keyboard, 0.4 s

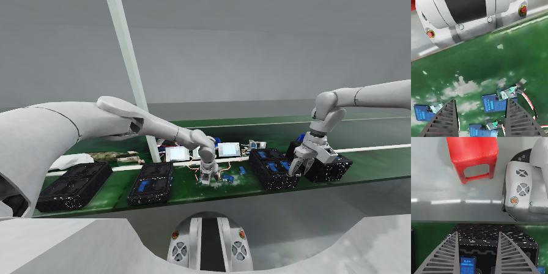R 511 486 466, 0 100 0, -99 0 -13, 66. L 27 604 529, 7 95 32, -98 0 20, 85. Base. Camera 654, 0 48 88, 100 0 0

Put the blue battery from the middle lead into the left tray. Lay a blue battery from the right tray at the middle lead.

R> x1 B 20 -1 -0.3
